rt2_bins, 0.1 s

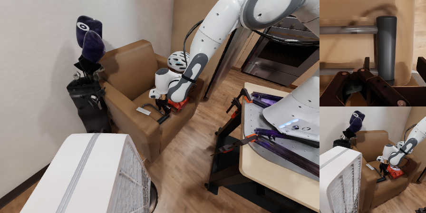R 602 98 -114, -5 1 -100, -94 34 5, 70. Camera 390 549 534, 31 -57 -76, -88 -47 0

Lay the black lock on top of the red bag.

0 128 130 128 128 129 128 51
